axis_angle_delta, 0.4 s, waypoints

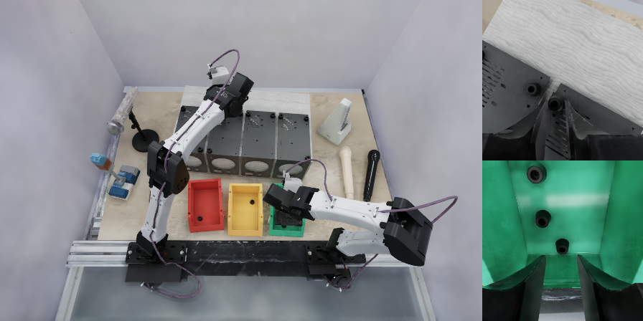R 106 -142 45, 26 -1 -96, -5 -100 0, 37. L 480 110 210, 71 39 -59, 42 -90 -10, 17. Camera -143 22 970, 47 -1 -88, 0 -100 1

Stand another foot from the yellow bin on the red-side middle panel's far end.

right position: 0.0 -0.2 0.1; rotation: -0.63 0.48 0.61 0.6; gripper: 3.7
left position: 0.0 0.0 0.4; rotation: -0.59 -0.70 -0.39 0.6; gripper: 1.1
